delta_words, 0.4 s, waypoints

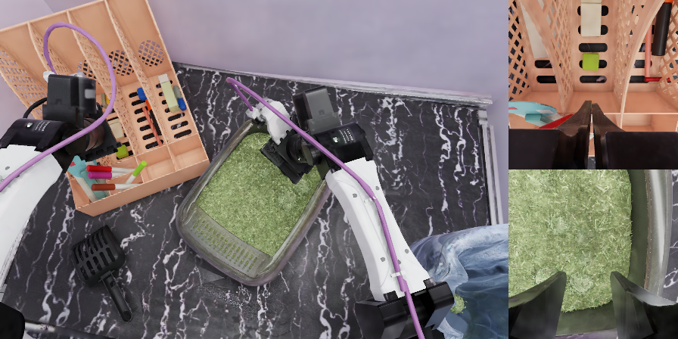R 80 679 256, -35 88 32, 63 -3 78, 51. L -319 653 283, -20 85 48, 92 0 38, 0. Camera 775, 0 94 33, 100 0 0

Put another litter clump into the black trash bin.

R right 3 down 69 near 8 tipnear 5 tipright 2 open 1 L right 0 tipaway 1
